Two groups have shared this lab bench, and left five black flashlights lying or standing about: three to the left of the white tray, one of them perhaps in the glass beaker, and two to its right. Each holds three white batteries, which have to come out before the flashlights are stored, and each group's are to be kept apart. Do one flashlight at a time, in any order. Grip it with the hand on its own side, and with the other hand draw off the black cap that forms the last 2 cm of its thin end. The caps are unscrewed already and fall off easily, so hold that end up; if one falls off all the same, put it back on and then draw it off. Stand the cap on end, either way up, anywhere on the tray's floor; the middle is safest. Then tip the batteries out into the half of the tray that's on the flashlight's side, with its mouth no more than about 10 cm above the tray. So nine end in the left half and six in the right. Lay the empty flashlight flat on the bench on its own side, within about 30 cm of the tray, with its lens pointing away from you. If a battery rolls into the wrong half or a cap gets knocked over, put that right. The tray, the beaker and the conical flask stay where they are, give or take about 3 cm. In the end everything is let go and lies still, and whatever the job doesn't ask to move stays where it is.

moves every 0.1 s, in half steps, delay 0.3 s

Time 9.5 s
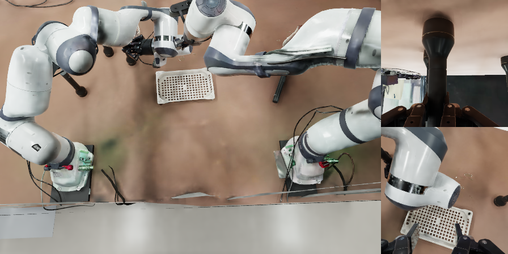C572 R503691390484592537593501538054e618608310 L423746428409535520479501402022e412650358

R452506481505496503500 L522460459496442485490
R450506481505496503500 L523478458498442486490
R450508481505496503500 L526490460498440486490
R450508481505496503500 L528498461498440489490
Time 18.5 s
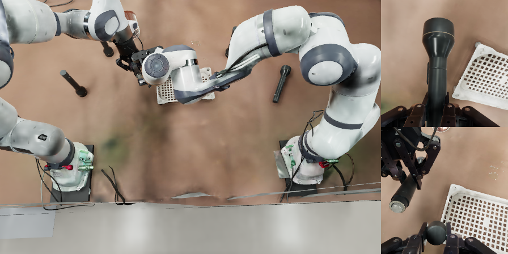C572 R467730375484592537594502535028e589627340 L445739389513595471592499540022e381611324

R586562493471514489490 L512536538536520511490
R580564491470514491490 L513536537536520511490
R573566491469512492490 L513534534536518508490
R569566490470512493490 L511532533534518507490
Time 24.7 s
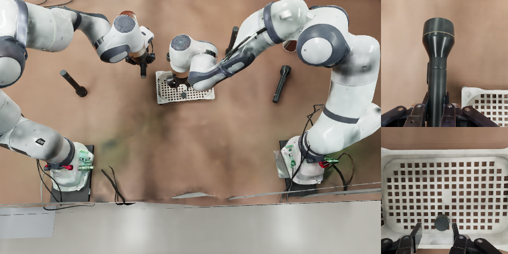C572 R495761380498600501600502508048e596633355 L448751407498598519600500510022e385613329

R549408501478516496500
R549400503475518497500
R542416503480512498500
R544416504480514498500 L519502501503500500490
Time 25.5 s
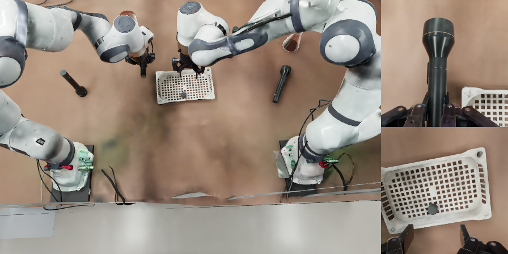C572 R503740385497599486599501489068e606625351 L449750407498598519600500509022e386613329

R558408515472522505500 L601538511519496501490
R562410517471524506500 L604550513522496501490
R566416521470524508500 L602560516526496501490
R568420522470526511500 L599566517530496502490
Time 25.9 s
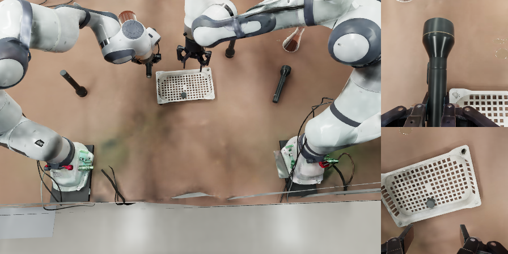C572 R508729389494597475597500477068e611622349 L457749407497596527600501508022e388614330

R570428526469526512500 L578562514533496502490
R572434527471526513500 L561556512536496501490
R575444529471526513500 L539542508532496501490
R577450533472526515500 L524530505527496500490
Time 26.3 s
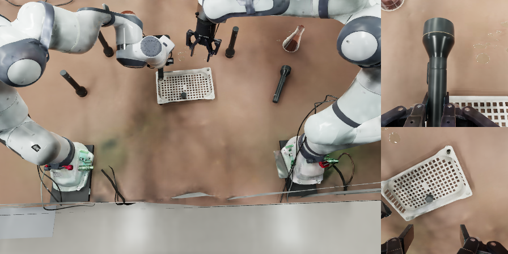C572 R516718395485592464592500462068e616619348 L470754408496591541600501508022e396619334

R579458534474526516500 L512518504523498499490
R579464537476526517500 L504512501521498498490
R579470537476524517500 L498508496520498500490
R578476536477524518500 L493508490520498500490
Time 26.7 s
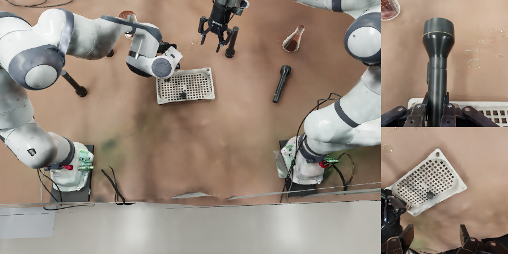C572 R526712403473586456585500448068e622618348 L475758409494583555600502509022e404622335

R576482535478524521500 L489508485520498500490
R575486536478524521500 L485504480520498500490
R573494535479524522500 L483498476522498501490
R572498537479522522500 L481490474526500501490
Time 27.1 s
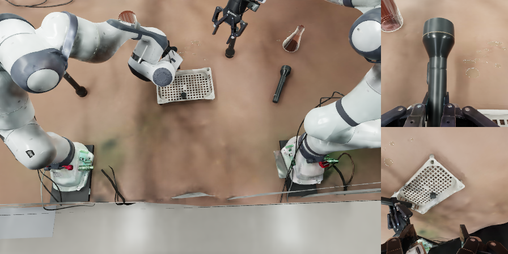C572 R537710412461578452577499436068e627618349 L475756411494576565600501509022e405622333

R569500537480522525500 L484478471529500501490
R566500538480522525500 L485468470532500501490
R565500539481524526500 L487456471529500501490
R566500542483524527500 L487450473524500500490
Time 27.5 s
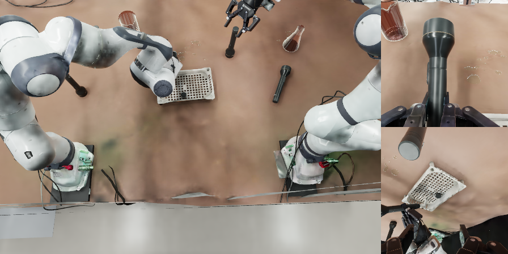C572 R549710420448571452567499426068e632619351 L474754411492567574600501510022e407622331

R565502544485524528500 L470466491501502498490
R563502545483522530500 L454486506478504496490
R562504547485522531500 L433508525461504496490
R560506550485522531500 L417524537448506497490
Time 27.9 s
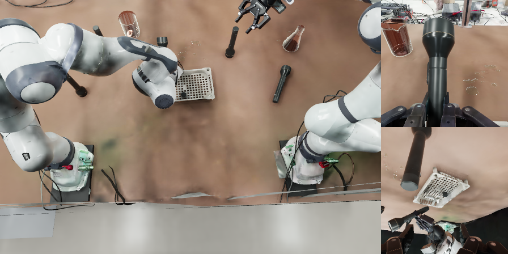C572 R560713428436563455557499418068e638622354 L474747409491555583600501510022e407620327

R559510552488522531500 L413538536445504498490
R558512554489522532500 L420548529446506496490
R549522552489522532500 L434560519449506495490
R543532550491522530500 L445568515452506495490
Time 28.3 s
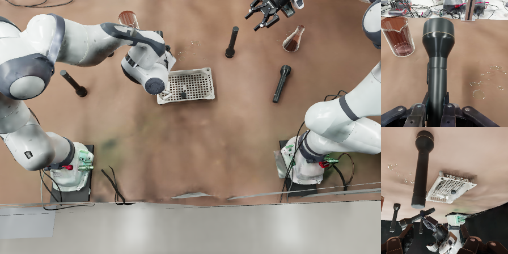C572 R571717436425553460546498411068e645626358 L466745416493566575600500509022e400617327

R522542538493518527500 L457580511456506496490
R502552528495516524500 L466592510459508495490
R478548516499512519500 L480606508465508494490
R463544508501508516500 L491614509469506495490
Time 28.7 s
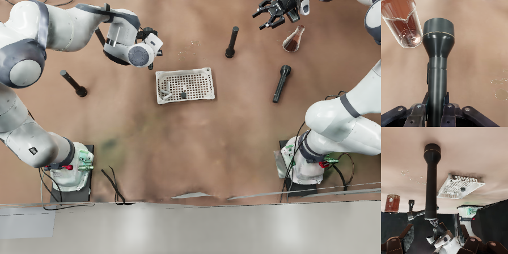C572 R579723443416543467535498407068e651632363 L454749423494581559600501508022e394617332

R456532503502506511500 L504612505477506494490
R452524498501504508500 L515608503482504494490
R456514496503504507500 L521592498487504493490
R462508495504504505500 L524576498490504493490
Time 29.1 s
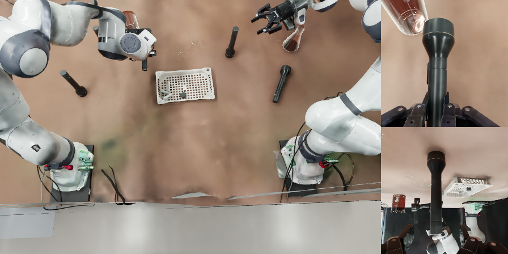C572 R578733444412537470531498405068e654638368 L446760426495589546600503506022e393621340

R475498497504504505500 L523554499493504493490
R487492498504504505500 L517538500495502494490
R493488500503504507500 L514528500497502493490
R496488499503506507500 L513522499497502493490
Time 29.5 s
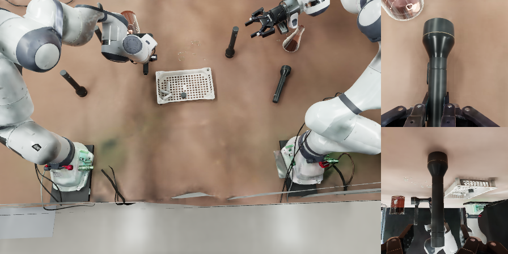C572 R572737444412536470532498405068e653641370 L447771426495591541600503505022e396626346

R496488499503506507500 L512522497497502493525
R496488499503504507500 L511524495496502495525
R500490497 L509496494498502496525
R501492498 L508468496498502499516
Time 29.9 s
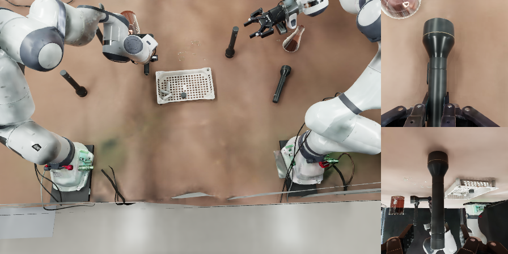C572 R571737444412536470531498405068e652641370 L447772427496591541600502505022e397627347

R501492498 L505464496498500499507
R501494498 L502448494
R501496498 L497442490
L489440487
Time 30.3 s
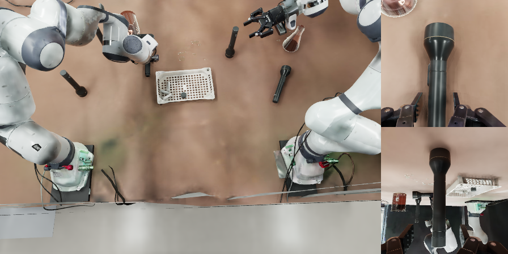C572 R571737444410534471530500405068e653641370 L449772427498592540600500504047e397628348

L484444481
L480452476
L480460473497500505500
L478466472497500505500
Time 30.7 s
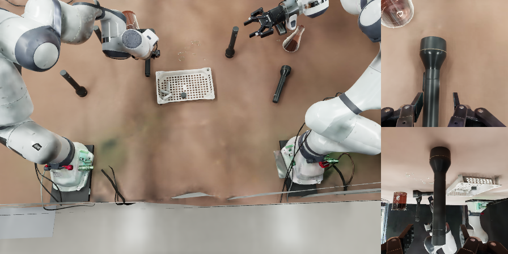C572 R571736444410533472530500405068e653640370 L451765429500591541600498504047e395625346

L478470472495498506500
L477472474495498506500
L479472475495498506500
L481476474497498505500
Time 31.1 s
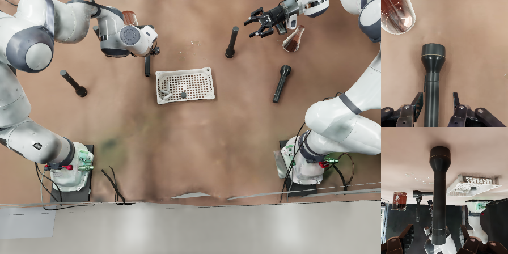C572 R571736444410533472530500405068e653640370 L451760429501591541600498503047e393623343

L480482473497498505500
L480488473497498505500
L479490475494498505500
L480492476494498505500
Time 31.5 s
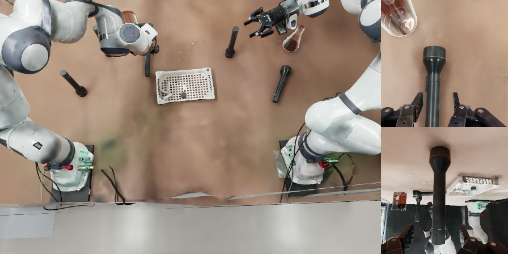C572 R571736444410534472530500405068e653640369 L451758429501591541600498503047e392622342

L480492476497498505500
L482490480
L489492485
L494494491
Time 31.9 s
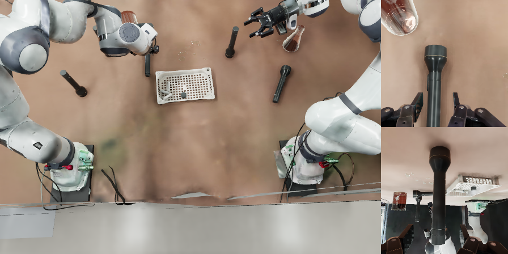C572 R571736444410534472530500405068e653640369 L450757428500591540600499504047e391621341

L498498496
hold
L502504504
L502504504
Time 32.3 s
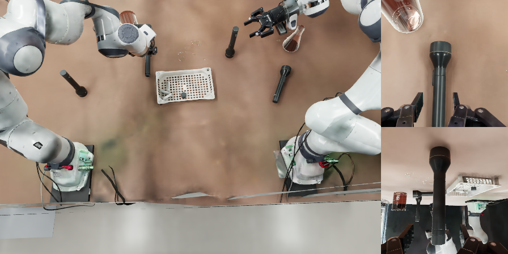C572 R571736444410534472530500405068e653640369 L448756426498592540600500504047e390619339

L504504505
L504504505
L505504503
L505504503
L505504503
L505504503
L505504503
L505504503
L505504503
L504502505
L505502503
L503500502
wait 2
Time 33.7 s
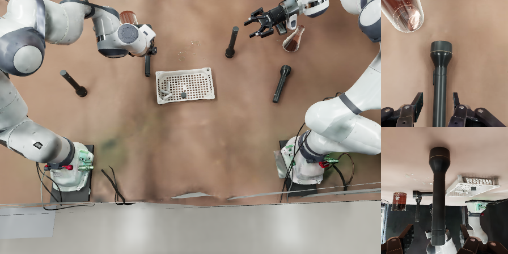C572 R571736444410534472530500405068e653640369 L448756426498592540600500504047e390619339

hold
R482512494 L520484492502506501508
R464524489 L538470485504510501508
R443538484 L555454478506512499506
R431548480 L561444473507514500500
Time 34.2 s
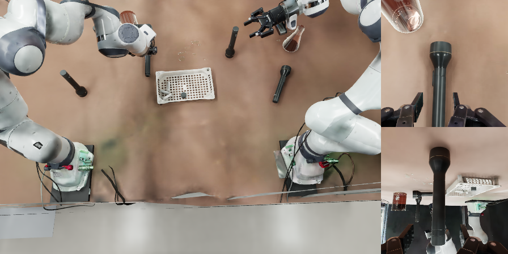C572 R571736444410534472530500405068e653640370 L449756426498592540600500504048e390619339

R428552480 L559436469509514501500
R431552480 L556434466509512504500
R443544486501504506500 L552434466509510504500
R455536490501504506500 L552434466509510504500
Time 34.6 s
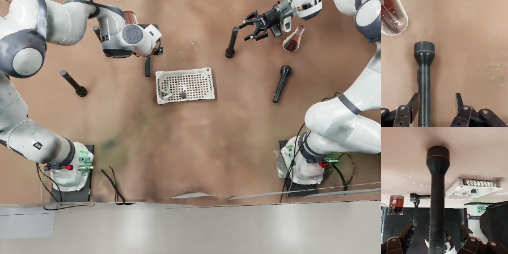C572 R564740441411536471531499405068e650640371 L458752424503591542600498497055e391619338

R471522496503504507500 L551436467509510504500
R483512500503502507500 L549438466509510504500
R490506503503502507500 L551440467508510503500
R493502503503502507500 L551440467508508503500
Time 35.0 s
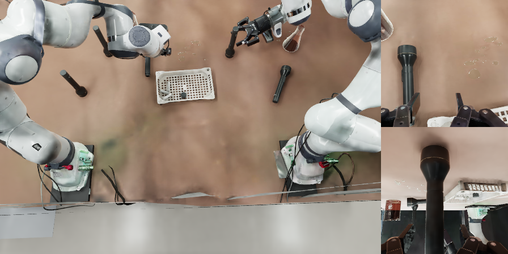C572 R556746438412536470531498405068e647642373 L469745419506589545599498490055e392617333

R493502503503502507460 L551442467508508503500
R493502503503502507460 L552442469508508503500
R493502503503502507460 L552444469508508503500
R494502501501502506460 L554444470509508504500
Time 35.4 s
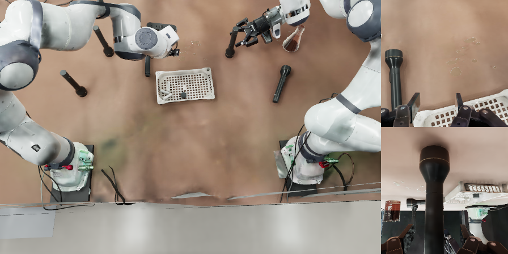C572 R555747438412536471531498405067e647643373 L479737414510588547599498484055e393616330

R499500502499502504460 L553446471509508504500
R502498501500502503466 L555446471508508503500
R500468500500500500477 L557446472508508503500
R498440496501498498478 L556448474508508503500
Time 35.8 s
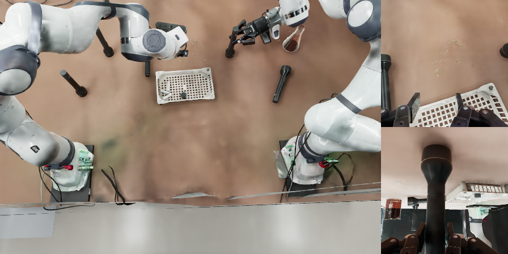C572 R554747438411535471530499405029e647644374 L490731409513586549598498478055e394615327

R494414484503488490478 L555452475508508503500
R495396469506480482478 L554456477508508503500
R498402462504476478490 L542468483506506502500
R500424448508468469490 L548470485506506502500
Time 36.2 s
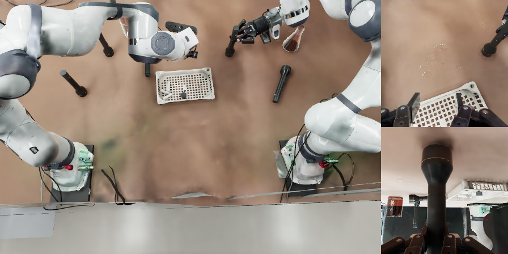C572 R554745439410533472530501405022e648643373 L500724404516584551596498472055e396615326

R501446437510462463490 L555470485506506502500
R499470430512458459490 L565470485506508502500
R496480430514456461490 L574468482508508503500
R498488434516456460490 L578472484508510503500
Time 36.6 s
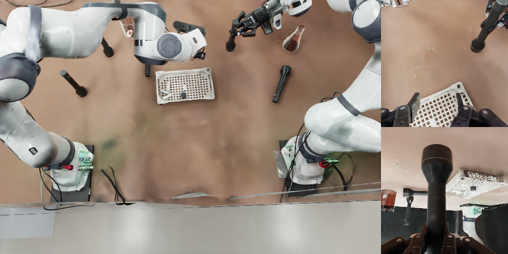C572 R552734437415541465539503408022e644636369 L508718401519583552595498468055e397615325

R503492438518458461490 L581474487509510501500
R506496440520458462490 L579478493509510501500
R509496443521458464490 L576482500509510501500
R513492458515470469490 L554488507509506501500
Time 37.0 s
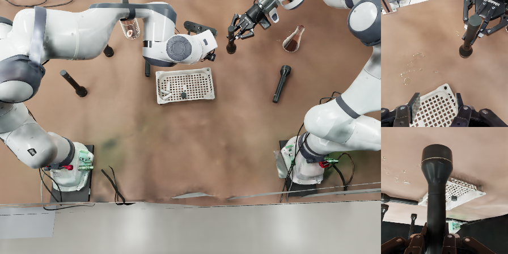C572 R549732427431556454558504419022e638631365 L519713396523582553593498463055e401617325

R516492457517472470490 L549492511509506501500
R519494460518472471490 L543494511509504501500
R522496462516474474490 L539494511508504503500
R520496462517476476490 L536494511508504503500
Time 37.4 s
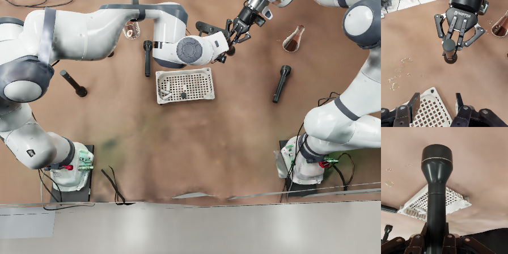C572 R546734420448569449572504431022e632628362 L529711394527581553591498458055e405619327

R519494467518478478490 L533494512508504503500
R520494472517480480490 L528496513509502501500
R519494477518482481490 L525496513509502501500
R518494481519482484490 L523498512509502501500
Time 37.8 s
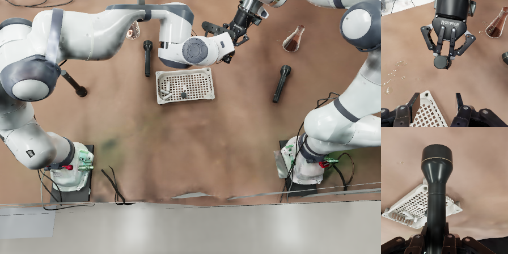C572 R546735415460576448580502441022e628626360 L534711394528580553590498456055e408622328

R517496483519482484490 L521498512507500500500
R517494483519482484490 L522498514506500502500
R517492487517488487490 L518496513506500502500
R517490493513492489490 L511496513506500502500
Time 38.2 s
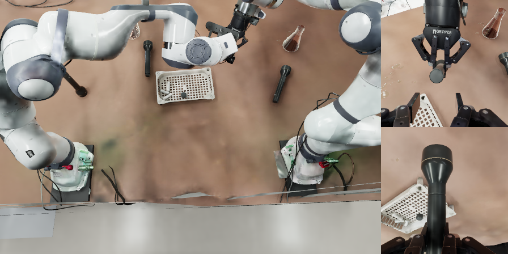C572 R545736412468580450585501448022e626624357 L538711394529579553589498454055e410623329

R520488497511494491490 L507494510506500502500
R522488501509496491490 L503494510508500503500
R522488501509496491490 L503492510508500503500
R520488502509496491490 L503492510508500503500
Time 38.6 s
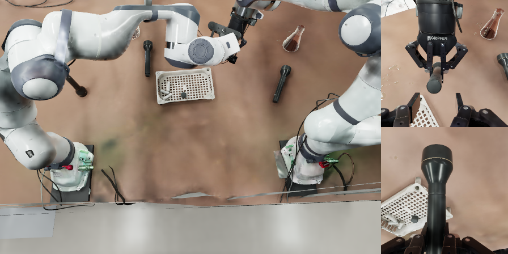C572 R545736410472583452588501452022e625623355 L540712395530579553588498453055e411625330

R517490500507496493490 L503494507
R513492499503498495490 L501498506
R507496497
hold
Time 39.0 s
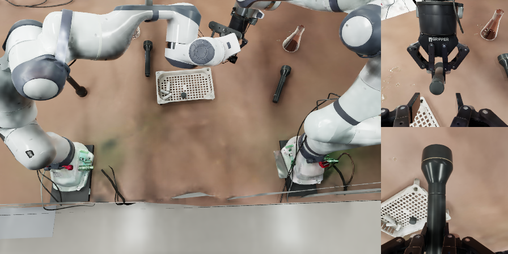C572 R546736410474584453588501453022e624622354 L540711395529578555588500453055e411625330

hold
hold
hold
hold
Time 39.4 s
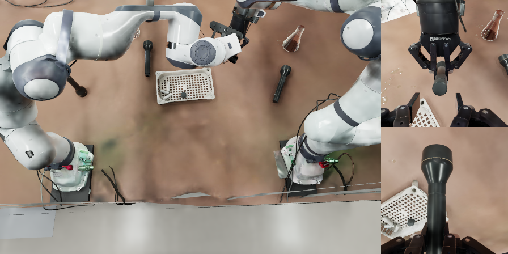C572 R548734410476586455589500453022e624620352 L540711396529578556588501453055e412625330

hold
hold
hold
hold
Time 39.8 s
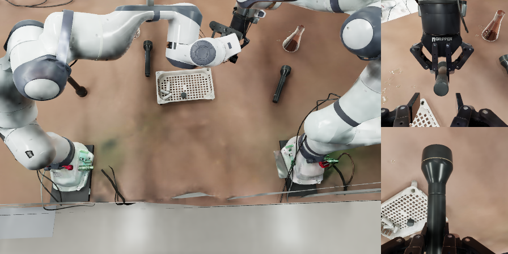C572 R548735410476586455588500453022e624620352 L540711396529578556588501453055e412625330

R496500502
R496500502
R496498502
R495498504
R497496505
R498498503
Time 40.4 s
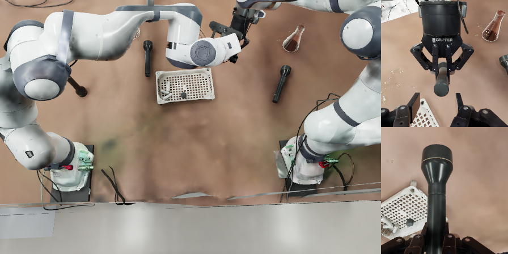C572 R548735409476586454589499453022e624621352 L540711396529578556589501453055e412625330

hold
hold
hold
hold
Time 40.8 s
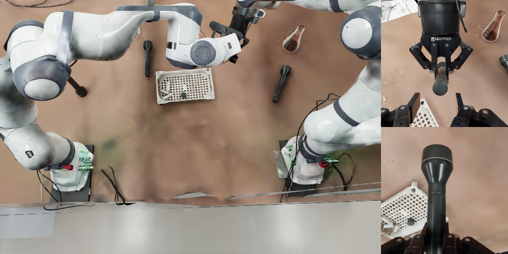C572 R548735410476585454589500453022e624621353 L540711396529578556589501453055e412625330

L507514510
L515532523497500500500
L523546534
L530558541
L532556538
L534548532
L530530519
